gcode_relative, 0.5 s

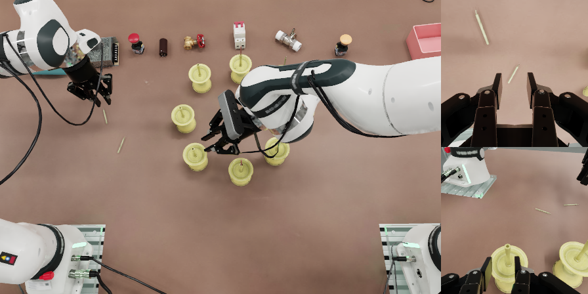R 283 93 146, -19 76 -62, 97 24 -1, 32. L 432 418 127, -27 -16 -95, 12 -98 13, 31. Camera -36 21 1051, 32 4 -95, 0 -100 -4

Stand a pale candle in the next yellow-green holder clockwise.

T1 G91 G1 X0.2 Y0.0 Z0.7 A0.0 B0.0 C0.0 S32.1
T2 G91 G1 X14.4 Y31.7 Z-45.4 A3.6 B3.9 C6.2 S31.8
